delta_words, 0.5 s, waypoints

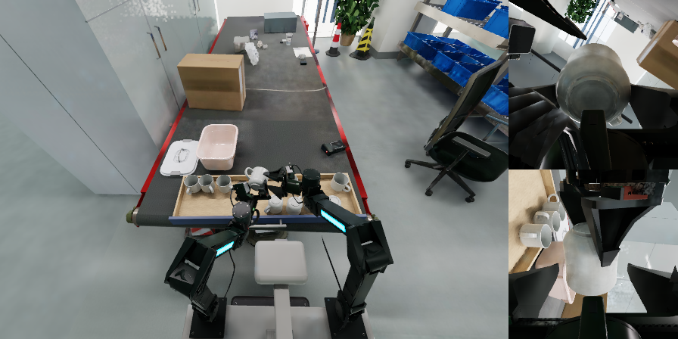R 36 680 499, -91 12 39, -13 -99 0, 88. L -7 687 495, 30 -4 95, -81 51 28, 74. Camera 959, -2 77 64, 100 3 0

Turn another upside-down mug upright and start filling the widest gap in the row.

R left 33 down 6 away 15 tipaway 0 close 1 L right 0 close 41
